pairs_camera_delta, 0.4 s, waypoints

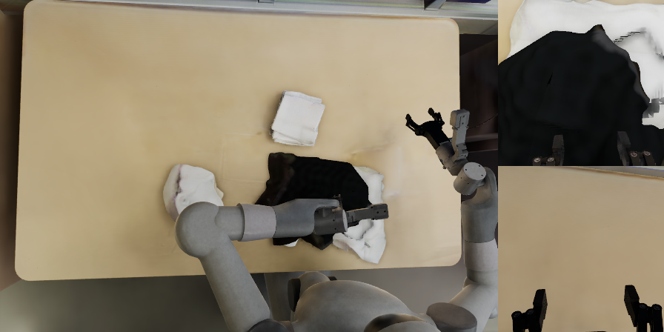R 540 -158 1287, -28 -77 58, 96 -26 12, 71. L 292 136 1303, 33 -5 94, 17 99 -1, 50. Camera 1403, 11 -3 -99

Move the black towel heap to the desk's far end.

R: rotation rx=-0.1 ry=+0.0 rz=+0.0 | L: position x=-1 y=-2 z=+0 rotation rx=+0.4 ry=-0.5 rz=+0.1 grip=+11
